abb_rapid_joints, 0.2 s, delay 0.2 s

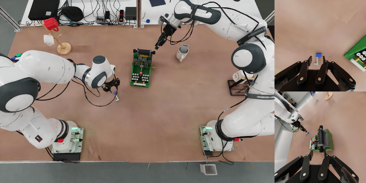R joints 2 41 28 -79 22 108 -58, 573 -117 216, -36 53 -77, 87 -12 -48, 46. L joints -43 9 -3 -147 -14 154 -64, 301 208 62, -10 -7 -99, 53 -85 0, 46. Camera -88 20 1054, 35 1 -94, 0 -100 -1
T_ROB_R: MoveAbsJ [2.0,41.5,28.5,-79.2,22.3,108.4,-58.3], vmax, fine, tool0;
T_ROB_R: g_MoveTo 46.0;
T_ROB_L: MoveAbsJ [-43.4,9.5,-2.7,-147.1,-14.1,153.6,-64.0], vmax, fine, tool0;
T_ROB_L: g_MoveTo 46.3;

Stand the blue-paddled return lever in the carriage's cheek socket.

T_ROB_R: MoveAbsJ [2.1,41.8,28.4,-78.9,22.3,108.4,-58.3], vmax, fine, tool0;
T_ROB_R: g_MoveTo 45.6;
T_ROB_L: MoveAbsJ [-43.4,10.3,-2.7,-146.5,-14.2,153.8,-63.9], vmax, fine, tool0;
T_ROB_L: g_MoveTo 46.6;
